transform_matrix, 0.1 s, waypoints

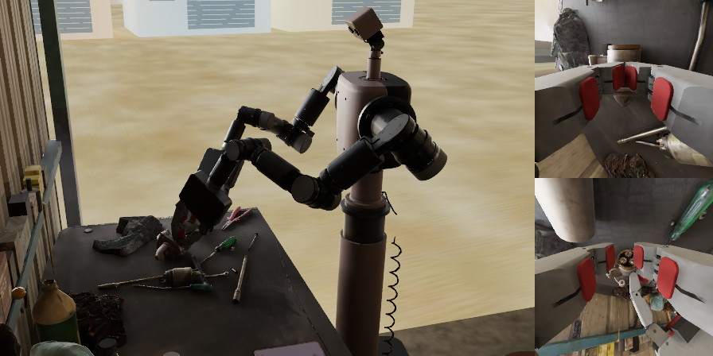R 564 -45 70, 42 48 -77, -76 65 0, 36. L 612 63 57, 43 -37 -82, -63 53 -57, 11. Base. Camera 470 1687 856, -8 -94 -34, -100 8 0
right matrix: -0.505 -0.757 0.415 0.564 -0.585 0.654 0.480 -0.045 -0.634 -0.001 -0.773 0.070; gripper: 0.036
left matrix: -0.643 -0.633 0.431 0.612 -0.766 0.528 -0.367 0.063 0.005 -0.566 -0.824 0.057; gripper: 0.011
base: 0.000 0.000 0.000

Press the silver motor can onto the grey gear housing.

right matrix: -0.502 -0.758 0.415 0.560 -0.583 0.652 0.485 -0.059 -0.638 0.001 -0.770 0.078; gripper: 0.037
left matrix: -0.643 -0.632 0.432 0.611 -0.766 0.528 -0.367 0.063 0.003 -0.567 -0.824 0.057
base: 0.000 0.000 -0.001
